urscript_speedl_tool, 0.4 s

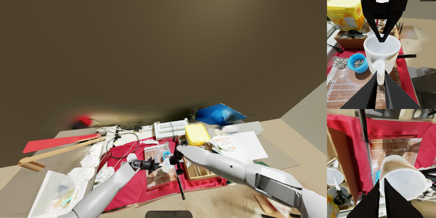R 77 827 278, -17 99 -2, -97 -17 -19, 9. L -23 840 260, 84 53 14, 17 -1 -99, 13. Base. Camera 1031, 0 67 74, 100 0 0

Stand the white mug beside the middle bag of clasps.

speedl(in_tool([0.001, 0.008, 0.000, -0.02, 0.01, 0.00]), a=5) # right
rq_move(188) # right
speedl(in_tool([-0.014, 0.013, 0.007, -0.02, -0.03, -0.01]), a=5) # left
rq_move(255) # left
set_base([0.000, 0.000, 0.000])
